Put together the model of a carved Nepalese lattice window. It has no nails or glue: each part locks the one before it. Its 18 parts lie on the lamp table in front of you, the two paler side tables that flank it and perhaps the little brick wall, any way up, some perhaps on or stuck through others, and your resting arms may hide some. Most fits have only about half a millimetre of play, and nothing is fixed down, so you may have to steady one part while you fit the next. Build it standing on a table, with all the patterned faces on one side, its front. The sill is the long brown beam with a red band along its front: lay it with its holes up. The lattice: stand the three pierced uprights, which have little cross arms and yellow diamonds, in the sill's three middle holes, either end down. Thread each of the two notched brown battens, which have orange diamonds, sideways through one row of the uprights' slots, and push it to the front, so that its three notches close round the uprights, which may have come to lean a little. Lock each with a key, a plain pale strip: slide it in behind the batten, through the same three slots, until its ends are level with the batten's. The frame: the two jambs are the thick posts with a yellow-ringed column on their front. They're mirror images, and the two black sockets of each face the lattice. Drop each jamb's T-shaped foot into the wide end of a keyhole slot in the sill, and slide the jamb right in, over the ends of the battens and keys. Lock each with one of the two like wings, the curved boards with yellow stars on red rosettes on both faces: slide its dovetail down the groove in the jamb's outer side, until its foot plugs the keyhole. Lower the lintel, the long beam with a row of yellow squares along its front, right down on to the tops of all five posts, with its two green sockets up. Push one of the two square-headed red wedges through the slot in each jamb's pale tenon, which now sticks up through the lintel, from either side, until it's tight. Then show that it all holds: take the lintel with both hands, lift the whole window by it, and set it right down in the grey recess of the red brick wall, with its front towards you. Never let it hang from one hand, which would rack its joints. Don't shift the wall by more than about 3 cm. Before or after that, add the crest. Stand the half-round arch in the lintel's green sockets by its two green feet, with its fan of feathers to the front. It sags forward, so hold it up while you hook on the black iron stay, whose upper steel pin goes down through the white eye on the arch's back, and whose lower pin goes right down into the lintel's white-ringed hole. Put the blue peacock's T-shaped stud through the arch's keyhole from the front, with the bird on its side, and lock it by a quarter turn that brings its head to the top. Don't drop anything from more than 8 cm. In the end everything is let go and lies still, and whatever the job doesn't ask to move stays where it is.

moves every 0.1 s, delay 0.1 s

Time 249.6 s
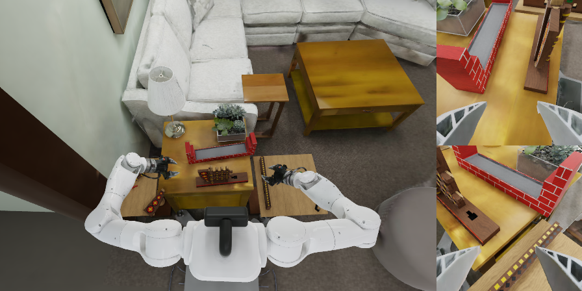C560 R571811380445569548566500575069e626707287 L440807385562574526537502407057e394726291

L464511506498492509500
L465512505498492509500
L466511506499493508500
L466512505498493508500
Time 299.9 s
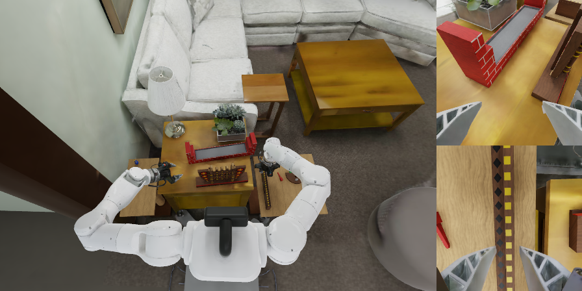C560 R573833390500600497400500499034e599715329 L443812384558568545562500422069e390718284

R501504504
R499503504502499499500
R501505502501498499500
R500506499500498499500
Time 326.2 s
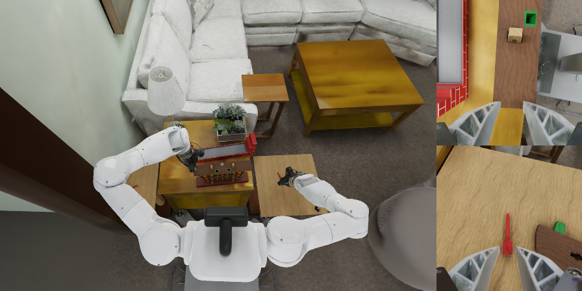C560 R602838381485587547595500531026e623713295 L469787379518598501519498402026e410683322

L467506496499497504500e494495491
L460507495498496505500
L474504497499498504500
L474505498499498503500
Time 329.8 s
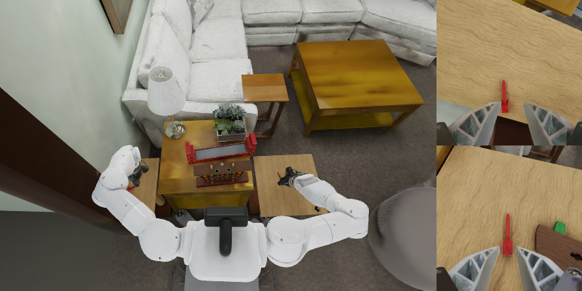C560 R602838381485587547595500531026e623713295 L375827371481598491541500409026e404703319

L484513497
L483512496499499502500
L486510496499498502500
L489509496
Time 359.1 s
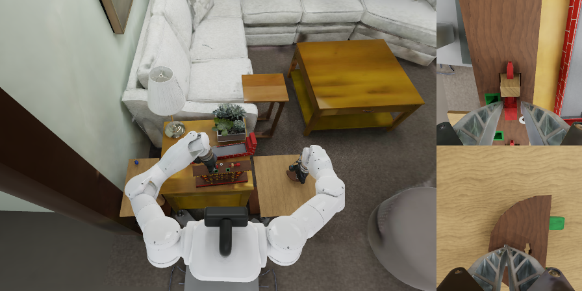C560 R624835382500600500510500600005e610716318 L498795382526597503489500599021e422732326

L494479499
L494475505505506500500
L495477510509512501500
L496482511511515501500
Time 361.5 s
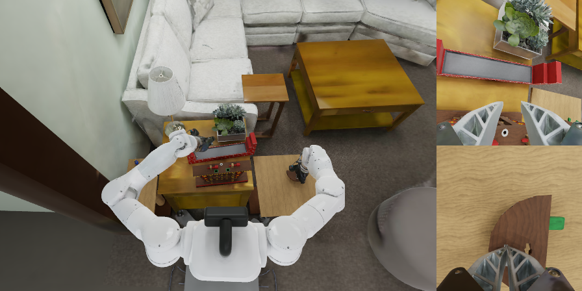C560 R624835382500600500510500600005e610716318 L491768402535581546586453517021e406720317

L496495503511513508500
L497498501507507505500
L498498501506506504500
L498498502507508505500
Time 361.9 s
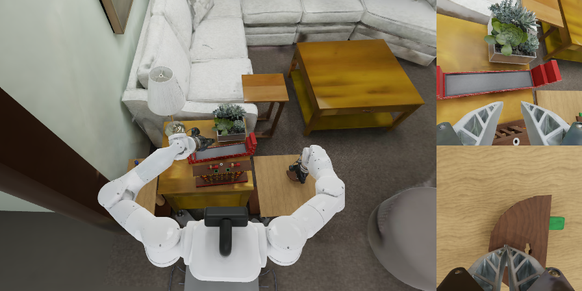C560 R624835382500600500510500600004e610716318 L489766404536577552591459498021e403719314

L497498502508509505500
L497498502509509506500
L496499501509509508500
L498499500507507506500
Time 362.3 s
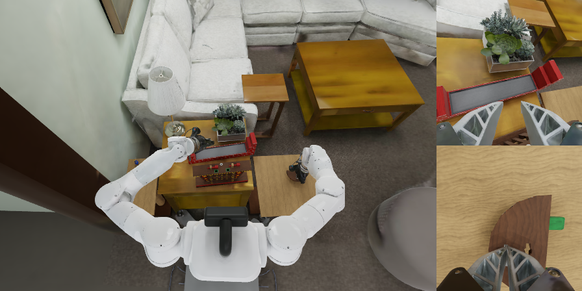C560 R624835382500600500510500600004e610716318 L488765406536573557593469481021e401719312

L499500499503503502500
hold
hold
hold
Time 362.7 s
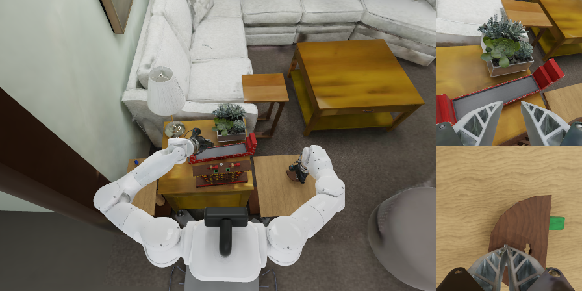C560 R624835382500600500510500600004e610716318 L488765406537572559593473476021e400718311

hold
L498499502505506505500
R500500500500501501497 L497498504510511509500
L496498503511512510500
L496498501511511510500
R497500500 L495499501512510510500
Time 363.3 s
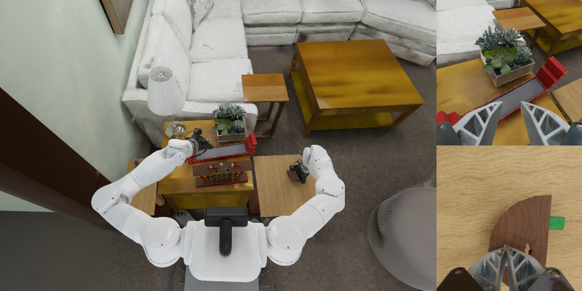C560 R625835382500600500510500599004e610716317 L487763407537568564591489459021e399718309

R497500500 L496499500512511510500
R487490502501499501497 L497501499509509509500
R478480505501498502497 L497500500508507507500
R472473508502497503497 L497498501508507507500
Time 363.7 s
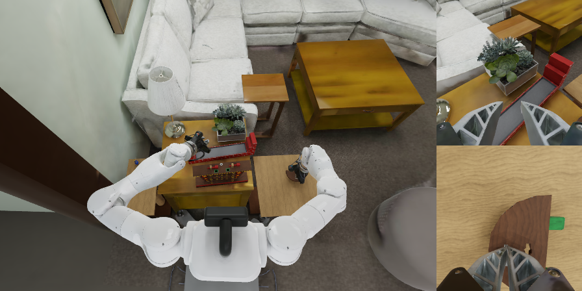C560 R621833381499600500510500600004e611714317 L485763408538562569584509446021e397716306

R484482507502498501497 L497499501505504504500
R483482506502498502497 L498499500505503504500
R478479505501498502497 L498499501507505507500
R472474508502497502497 L498500500507506508500
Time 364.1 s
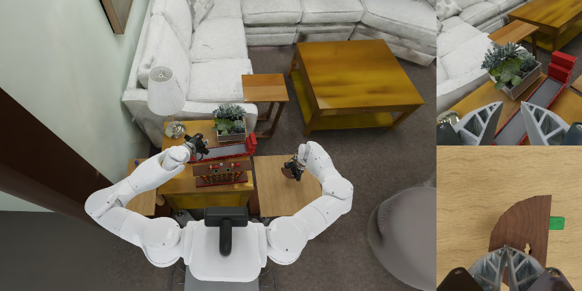C560 R613825383496600501506499600004e614710315 L484762408538558572579521442021e396715304

R482483507502498501497 L498499500505503504500
R482483506501498502497 L498498500505503504500
R477480505501497502497 L498499500507505507500
R470475509502496503497 L498500500508506508500
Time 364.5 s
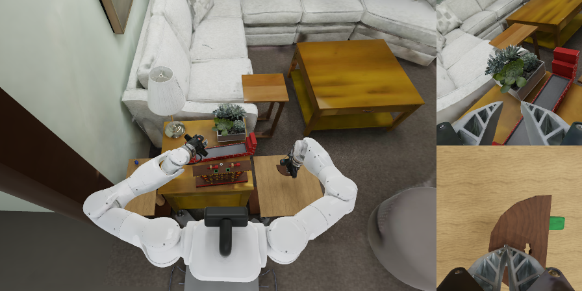C560 R605818385494600502503498600004e615707314 L483762409538555575573533440021e395714302

R481483506501498502497 L499499500505503505500
R481484506502498502497 L498500500505503505500
R475481506502498502497 L497498501507505507500
R469476508502497503497 L497500499507505508500
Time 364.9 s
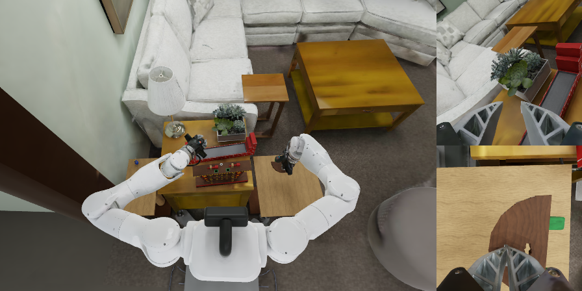C560 R596811387491600504500496600004e615704314 L482762409538551577565545439021e394714301

R480484506501498502497 L498499500505503504500
R479485506501497502497 L499500499505503504500
R473483506501497502497 L497500500507503508500
R466478508502496503497 L498502498507504509500
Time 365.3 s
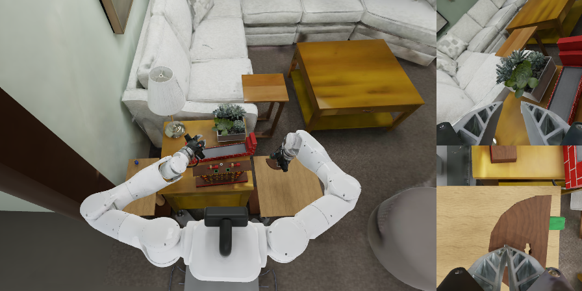C560 R587804389488599504497495600004e615702315 L481762409537547580557556440021e393713300

R477485505502497502497 L498500499505503505500
R478486506501498502497 L498500499505503505500
R472484506501497502497 L497499500507504507500
R465480508502496503497e494500508 L498501499507505508500
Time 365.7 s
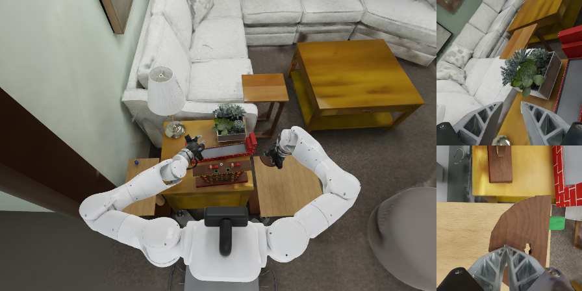C560 R577798391485599505494494600004e613701316 L480762409537543582548567443021e393713299

R476487505501497502497e496502505 L498500500504502505500
R478490504501497501497 L498501499505502505500
R472488504501497502497 L498499499508503508500
R464482507502496503497 L496502498507503509500
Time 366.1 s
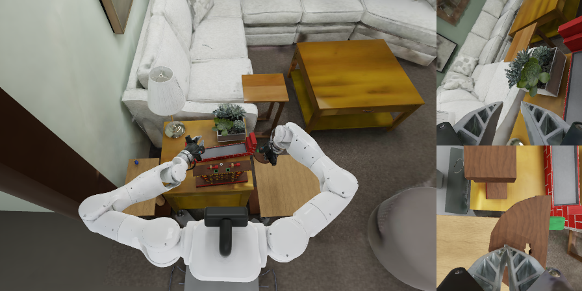C560 R567792393483598507490492599004e612701319 L480762408537539584538577448021e392712298

R476488504501497502497 L498502499504502505500
R476488504501497502497 L497502499505502505500
R470486506501497502497 L497500499507503508500
R463483508502496503497 L496503498507503510500
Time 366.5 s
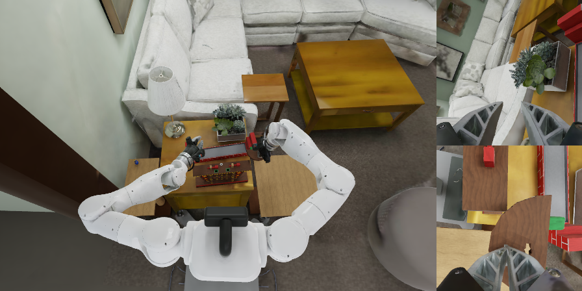C560 R557787395479598507487490599004e609700322 L479762408537535586528584454021e392712297

R476489505501497502497 L497502499504502506500
R476490505501497502497 L497502499505501505500
R470488506501497502497 L497500499508502508500
R462485507502496503497 L496504498507503509500
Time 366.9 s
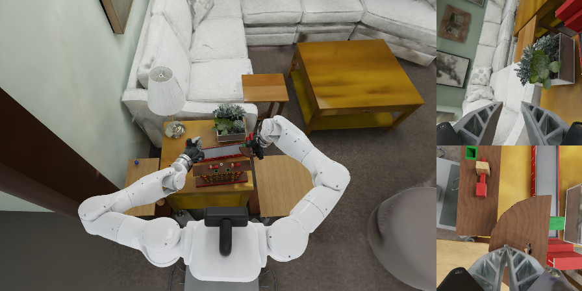C560 R547782398476597508483488598004e605699326 L477762407536530588517591462021e392712296

R475490504502497502497 L497503499504502505500
R475491505501497502497 L496502499504501506500
R469490506501497503497 L496501499507501509500
R461487507502496503497 L496503498508501510500
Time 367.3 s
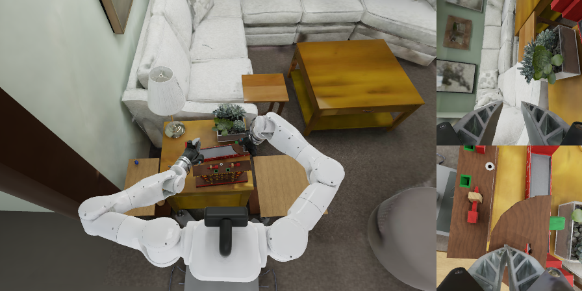C560 R536778400473596508480486597004e601698330 L476763407536527590506595469021e392713296

R475492504501497502497 L498504498504501505500
R474493504501497502497 L498504498504501505500e500505497
R469493506502497503497 L496501498507502509500
R460490506502495503497 L495505497507502510500
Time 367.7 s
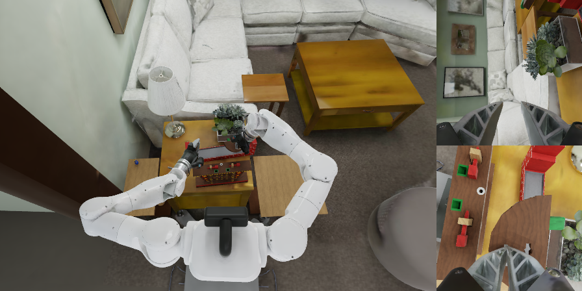C560 R525775402469595509476483596004e595698333 L476764406535522591494598479021e392714295

R474494503501497502497 L496504499504501506500
R473495503501497502497 L496504499504500506500
R468495506501497503497 L496502498507501508500
R460494506501495503497 L497505497507501509500
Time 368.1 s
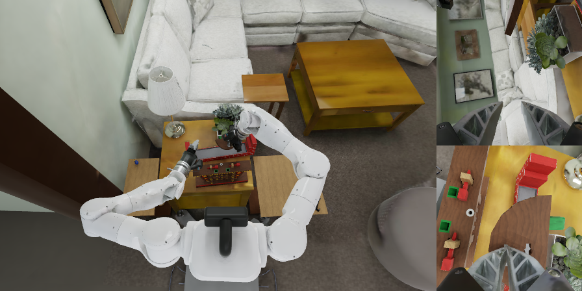C560 R514773405466594509473481594004e589698337 L474764405534518592483598487021e392715295

R473496503501497502497 L497505498504500506500
R472497502501497502497 L498504498504500506500
R467497505501497503497 L497503497507501509500
R462497505501496503497 L497505497507501509500
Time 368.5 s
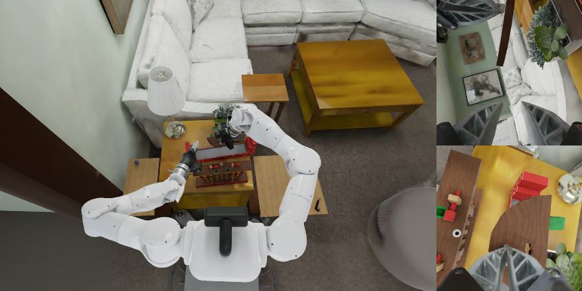C560 R503771407463592509470478593004e582698340 L473765404533514593472596496021e392715295

R473499502501497502497 L497505498504500506500
R477499501501497502497 L498503498503500505500
R479500502501497502497 L498502498504500505500
R479500502 L498503499503500505500
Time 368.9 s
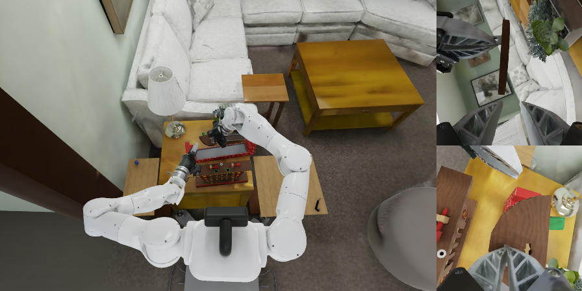C560 R493770409460591509467476591004e575699343 L472767403533510594463593503021e392716296

R482500501500499501497 L499503499502500504500
R485499501500498501497 L499502500502500503500e500505497
R488500501 L499501500502501502500e500505497
R490500500500499501497 L498502500501500502500
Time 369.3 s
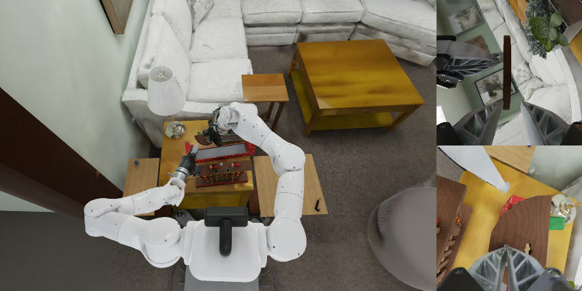C560 R488770410459591509465475590004e570699344 L471768402533508594458591506021e393717296

R491500499 L498500500502500502500
R491500500
R491500500501499501497 L500500500501500501500
R491499500 L500500500502500502500
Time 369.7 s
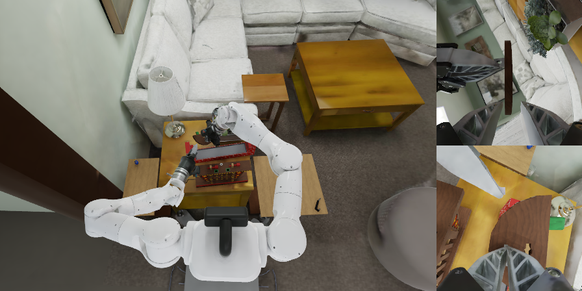C560 R485771410458590509465475590004e567700344 L471768402532507594456590508021e393718295

R494500500
R496500500
R498500499
R498499499
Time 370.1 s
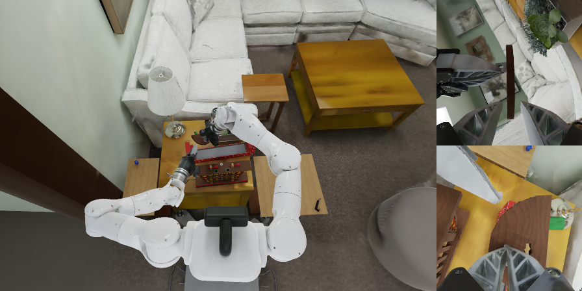C560 R483771410457590509464474590004e566700345 L471768402532507594455589509021e393718296

R498499500
hold
hold
R498500499
R498500499
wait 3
L503501508501501500500
L505501514503502499500
L504499513503502499500
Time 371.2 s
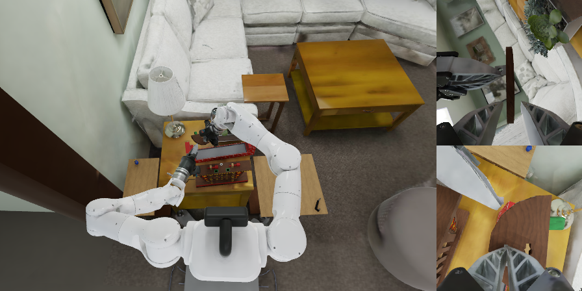C560 R483771410457590509464474590004e566700345 L472768404534505594455589511021e393719297

L503500511
L502500511
L502498510
L501498508
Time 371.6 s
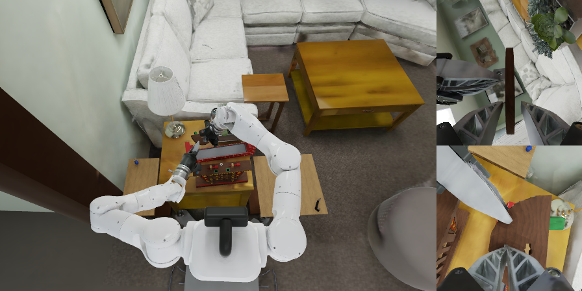C560 R483771410457590509464474590004e566700345 L473769408535504594456589513021e395721299

L502498507
L502498508e502506500
L502498509e502507500
L501500507
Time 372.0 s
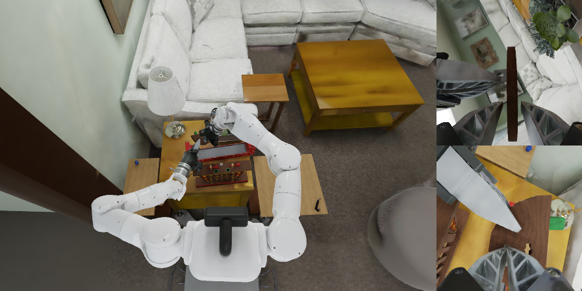C560 R483771410457590509464474590004e566700345 L474768410535503594456589513021e396722300

L501500504500500500480
L500499502500500500480
L499499501500500500491
L499499501500500500491
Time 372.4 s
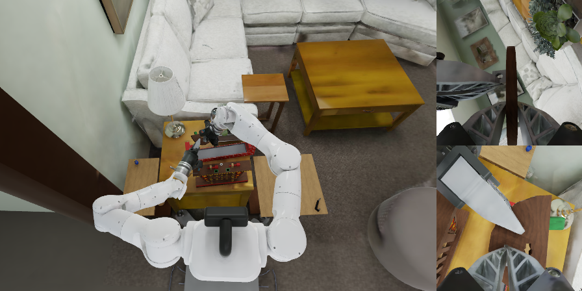C560 R483771410457590509464474590004e566700345 L475768412535503594456589514010e396723301

L499499501500500500491
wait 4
R500500500500500501514
R500500500500500501512
R501500500499500500508
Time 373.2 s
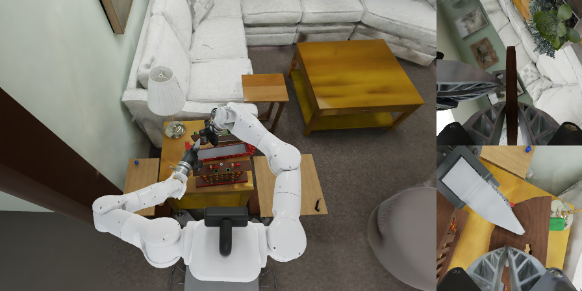C560 R483770410457590509464474590011e566700345 L474768412535503594456589513010e396723301

hold
hold
hold
hold
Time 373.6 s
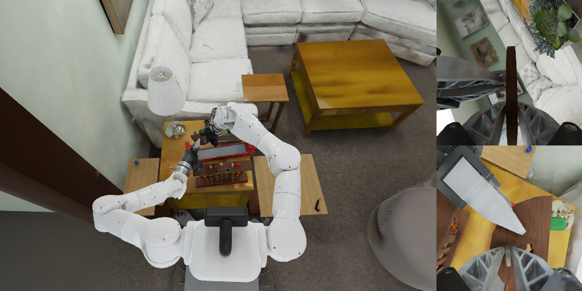C560 R483770410457590508464474590015e567700345 L474768412535503594456589513010e396723301

hold
R505491499
R509482498
R520478497501500500508
R529479495501499499508
R526486497501499499505
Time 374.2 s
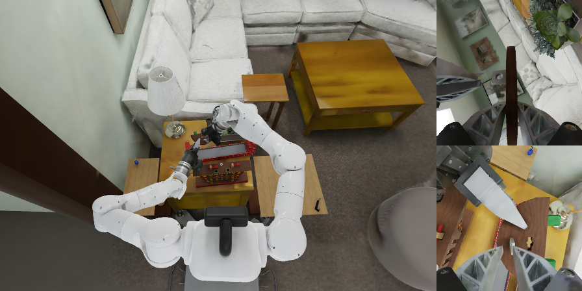C560 R487764408457590507463475589020e571697344 L474768412535503594456589513010e396723301

R526499496501499499500 L504496502496500498491
R530510491500497498500 L508491504491500495491
R537516490500497497500 L512484504490500494491
R525512494 L508487503495500496491
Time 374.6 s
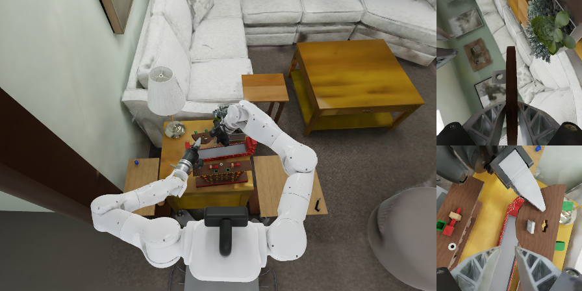C560 R498764405459591507458475587023e580696341 L476767413535511593459591504010e396721301

R525512494500499498500 L508489502495501496491
R529514491501497498500 L508493501491500496491
R536518489500497497500 L511487502491500495491
R525512493 L509489501495501496491
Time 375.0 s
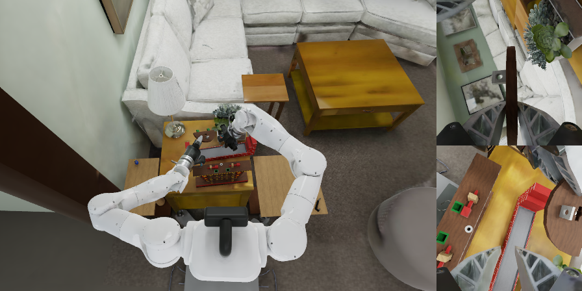C560 R508769401461592506454475585023e588697338 L479765414535520592465593493010e395718301

R524512493500499498500 L507490500494501496491
R529514490501497498500 L507494499490500495491
R536518489500497497500 L510489500491500495491
R524511494e514497491 L507491501495500497491e500501500
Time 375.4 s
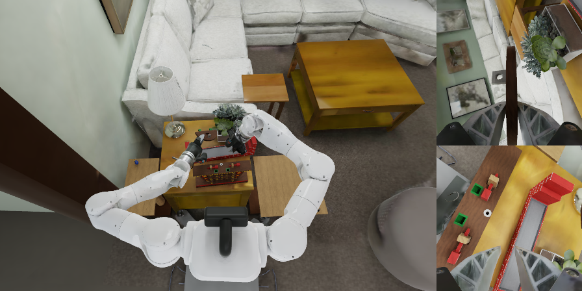C560 R518774398464593505450476583023e595698334 L481762413536529588471594481010e395716301

R523511493500499498500 L507493500495501497491e500502500
R528511491501497498500 L509497496491501495491
R536515489500498498500 L510495496490500494491
R524511493 L507493499495500497491
